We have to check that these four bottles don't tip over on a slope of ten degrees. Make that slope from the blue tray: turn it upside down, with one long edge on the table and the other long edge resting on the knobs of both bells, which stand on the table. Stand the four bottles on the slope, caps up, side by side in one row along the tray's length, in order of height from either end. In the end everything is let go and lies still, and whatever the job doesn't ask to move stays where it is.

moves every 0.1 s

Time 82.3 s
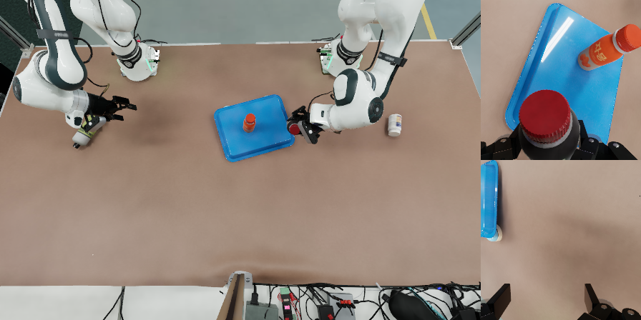C570 R384714378549583525418554480087e366589458 L550721367451582529450446568061e617594437

R463501495508509509500 L489489516488500504490
R457503494509511510500 L486489517487501505490
R468502493507508507500 L491490516490500503490
R466503492508509507500 L492490516489500503490
R463506492509509508500 L492490515488500503490
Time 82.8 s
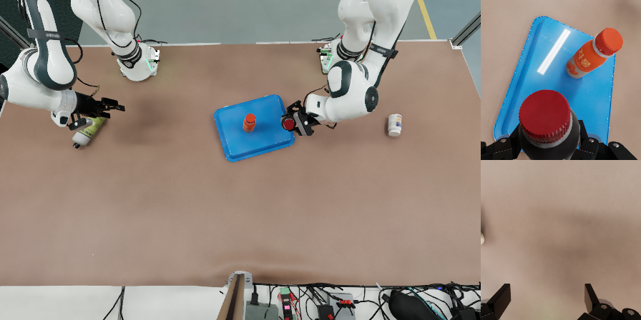C570 R370715379542587527411545493087e364589457 L544720370445581522456450574061e616592442

R456508492510511510500 L489490516487500504490
R467507491508509507500 L493491515489500502490
R465508490508509507500 L493491515489500502490
R462508491508509508500 L492491514488500503490
R456509491509511509500 L490491514487500504490
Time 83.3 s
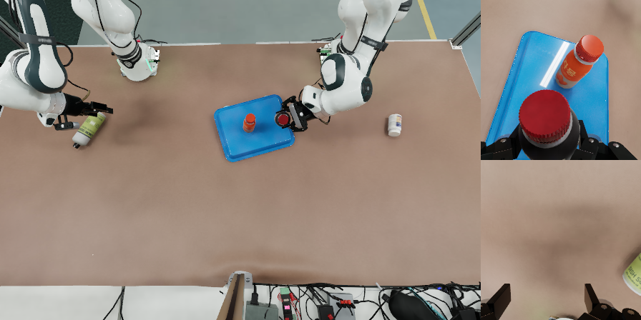C570 R356716379535589530406535507087e362589454 L537719373440578515461455580061e615591446

R466508490507509507500 L495493513489500502490
R465509490507509507500 L494495512489500502490
R462510491508509508500 L493497511488500503490
R455511491509511510500 L489498510487500504490
R466510490507508507500 L494498510490499502490
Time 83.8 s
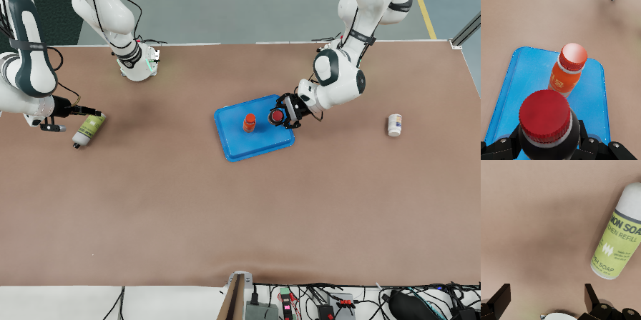C570 R341719380529590533405523520087e358590450 L531719375434575508467462586061e614591447

R465514490506509507500 L494501509490499501490
R463519491506509508500 L493503507489499502490
R458522492507510509500 L490505506488500502490
R458526491506510509500 L489509507489500502490
R462528489505509508500 L490512506491500501490
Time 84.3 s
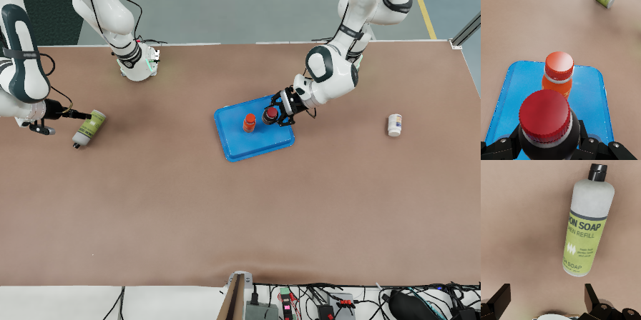C570 R328723381523590536406511532087e354592445 L525720377430572500470470591061e612591448

R467527489504507507500 L492513504492500500490
R474524488503505506500 L495512502494499500490
R479521488502504505500 L495511499495499500490
R483519488502504505500 L495509498495499500490
R485517489501503504500 L495509497495499499490
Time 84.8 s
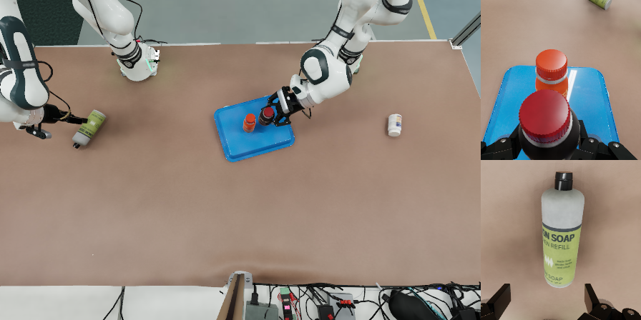C570 R320729381520590538408505538087e350594440 L522723378428569497473475593061e611592444

R487516490501503503500 L496508498496498499490
R487516490501502503500 L496508498496498499490
R487516490501502503500 L497507499497498499490
R487516490501502503500 L498507499497498499490
R488515490501502503500 L498507499497499498490
